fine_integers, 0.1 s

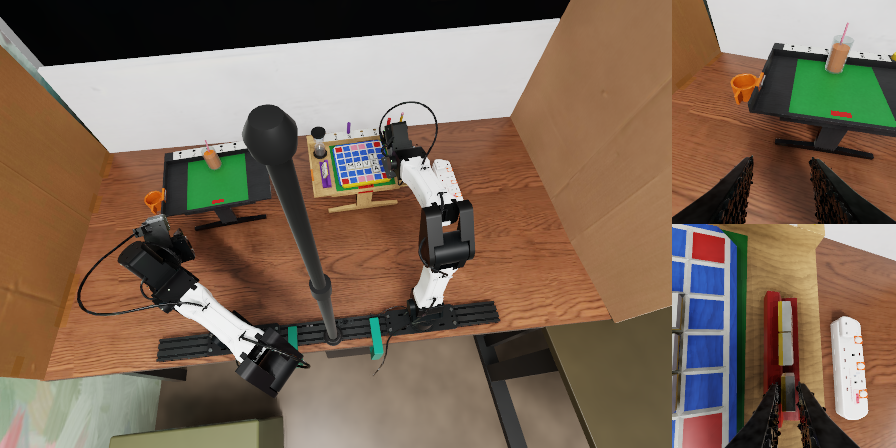R 451 -262 178, 58 -26 -77, 4 -94 34, 10. L 238 388 252, 89 21 -41, 23 -97 -1, 34. Camera -194 -10 1011, 48 -3 -88, -10 -99 -2
45066,-26235,17823,26830,2011,8515,1007,23829,38767,25169,-25126,-2865,-16303,3449

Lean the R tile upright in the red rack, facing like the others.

44768,-26270,19039,26708,1956,8835,1894,26448,41546,23192,-24981,-2463,-16715,3206
